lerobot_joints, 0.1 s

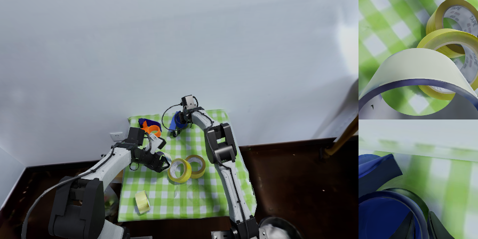R joints 14 146 123 -26 3 3, 628 -69 54, 64 11 -76, 17 -99 0, 13. L joints -12 86 54 -34 29 19, 307 73 113, 25 -54 -80, -64 -71 29, 81. Camera -121 -11 829, 69 -1 -72, -6 -100 -4
{"right_j1.pos": 14.4, "right_j2.pos": 145.7, "right_j3.pos": 122.5, "right_j4.pos": -26.1, "right_j5.pos": 3.4, "right_j6.pos": 3.5, "right_grip.pos": 14, "left_j1.pos": -11.8, "left_j2.pos": 85.9, "left_j3.pos": 53.9, "left_j4.pos": -34.0, "left_j5.pos": 28.7, "left_j6.pos": 18.5, "left_grip.pos": 82}

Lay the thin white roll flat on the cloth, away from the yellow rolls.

{"right_j1.pos": 14.3, "right_j2.pos": 146.3, "right_j3.pos": 121.3, "right_j4.pos": -25.6, "right_j5.pos": 3.0, "right_j6.pos": 3.4, "right_grip.pos": 0, "left_j1.pos": -12.1, "left_j2.pos": 95.8, "left_j3.pos": 66.0, "left_j4.pos": -47.2, "left_j5.pos": 17.2, "left_j6.pos": 20.0, "left_grip.pos": 72}
